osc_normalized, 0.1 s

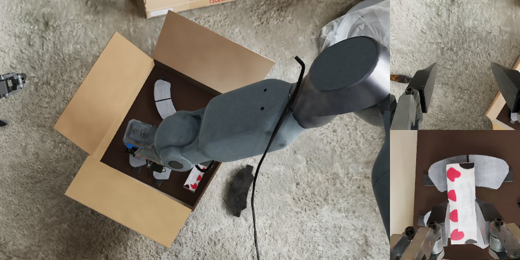R 342 98 42, 11 21 -97, 90 -44 0, 28. L 503 347 223, 42 -20 -88, -6 -98 20, 60. Camera 136 38 1331, 19 -3 -98, -15 -99 0

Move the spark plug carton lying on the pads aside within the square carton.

[0.000, 0.000, 0.027, 0.000, 0.000, 0.000, 0.49, 0.000, 0.000, 0.000, 0.000, 0.000, 0.000, -0.19]
